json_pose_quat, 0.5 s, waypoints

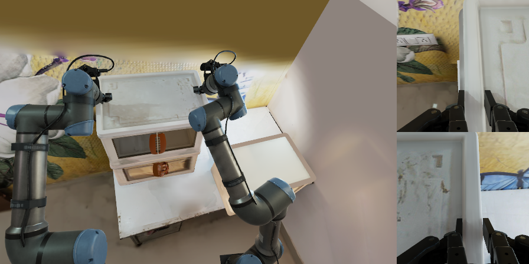R 726 -185 615, 56 10 -82, 17 -99 0, 25. L 646 279 617, 53 10 -84, 17 -99 -1, 25. Camera -12 3 1342, 56 -16 -81, -9 -99 13
{"right": {"position": [0.726, -0.185, 0.615], "rotation": [0.027, -0.951, -0.079, -0.298], "gripper": 0.025}, "left": {"position": [0.646, 0.279, 0.617], "rotation": [0.027, -0.957, -0.079, -0.277], "gripper": 0.025}}

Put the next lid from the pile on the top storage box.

{"right": {"position": [0.732, -0.176, 0.611], "rotation": [0.026, -0.951, -0.078, -0.297], "gripper": 0.000}, "left": {"position": [0.652, 0.287, 0.616], "rotation": [0.028, -0.957, -0.084, -0.277], "gripper": 0.000}}
